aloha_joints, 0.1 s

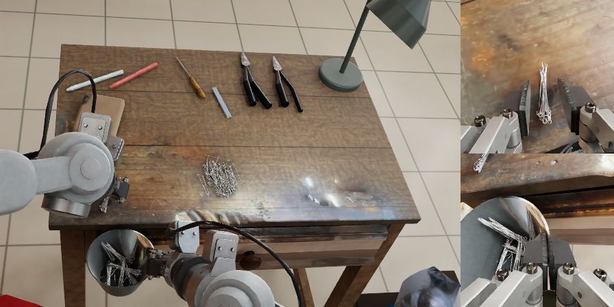R joints 6 59 -57 98 110 -16 40, 574 104 -23, 55 49 -67, 42 -86 -29, 5. L joints -33 -46 75 -93 -137 23 -55, 645 203 14, 52 3 -85, 6 -100 1, 26. Camera 2 -1 874, 69 2 -73, 19 -97 16
[-0.580, -0.803, 1.315, -1.625, -2.398, 0.401, -0.956, 0.25, 0.105, 1.036, -0.998, 1.719, 1.915, -0.280, 0.693, 0.05]

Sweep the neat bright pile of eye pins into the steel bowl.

[-0.576, -0.804, 1.316, -1.621, -2.397, 0.401, -0.955, 0.26, 0.105, 1.036, -0.998, 1.719, 1.915, -0.280, 0.693, 0.00]
